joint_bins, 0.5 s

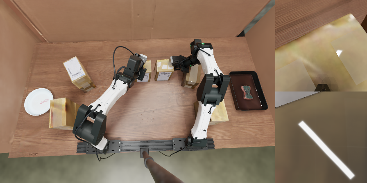R joints -5 136 117 -77 -37 -99, 457 -194 84, 1 57 -82, 100 2 3, 0. L joints -28 102 73 -17 -1 0, 433 22 157, 63 -33 -70, -47 -88 0, 0. Camera 34 43 908, 32 0 -95, -3 -100 -1

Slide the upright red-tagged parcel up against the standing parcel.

137 124 121 138 128 140 0 128 128 129 127 128 128 0
